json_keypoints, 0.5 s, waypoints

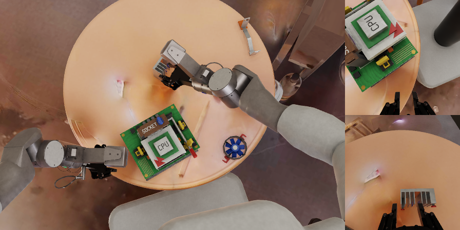R 511 -81 89, 55 44 -71, 62 -79 -1, 38. L 301 141 99, -18 -46 -87, -93 36 0, 21. Camera 113 32 1304, 22 -7 -97, -30 -95 0
{"right": {"points": [444.7, -133.2, 173.7, 493.4, -57.9, 88.8, 528.9, -103.5, 88.5]}, "left": {"points": [322.0, 196.5, 203.4, 281.5, 148.2, 99.2, 320.1, 133.4, 99.3]}}

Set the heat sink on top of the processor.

{"right": {"points": [461.0, -120.5, 152.7, 509.0, -44.5, 67.8, 545.6, -91.3, 67.4]}, "left": {"points": [322.1, 196.4, 203.4, 281.3, 148.2, 99.3, 320.3, 133.3, 99.3]}}
